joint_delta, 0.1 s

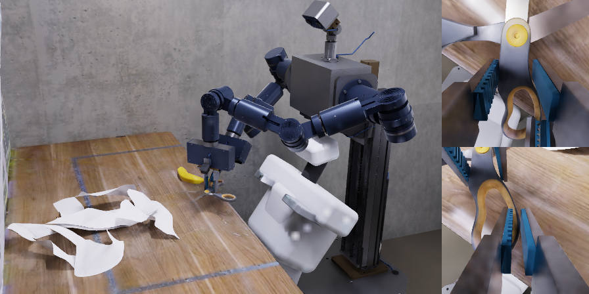R joints 151 -116 21 68 22 -82 -131, 480 70 84, 54 34 -77, 53 -85 0, 7. L joints -154 -113 138 -45 -37 102 -93, 509 125 78, -1 -2 -100, 66 -75 1, 28. Camera 1039 1677 825, -32 -88 -34, -94 34 0

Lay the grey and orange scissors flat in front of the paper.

R500500500500500500500515 L501502500498500501500472
